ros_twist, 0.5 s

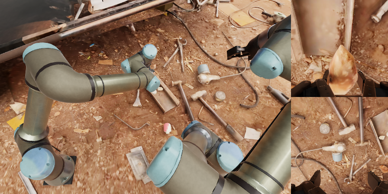R 369 -460 426, 46 0 -89, 2 100 1, 88. L 603 -20 74, 35 21 -91, -51 86 0, 55. Camera -126 -39 936, 52 -2 -86, -3 -100 0

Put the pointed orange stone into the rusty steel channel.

right_twist: {linear: {x: 0.000, y: 0.000, z: 0.000}, angular: {x: 0.00, y: 0.00, z: 0.00}}
right_gripper: {position: 0.088}
left_twist: {linear: {x: -0.059, y: -0.118, z: -0.001}, angular: {x: 0.01, y: -0.03, z: 0.00}}
left_gripper: {position: 0.015}
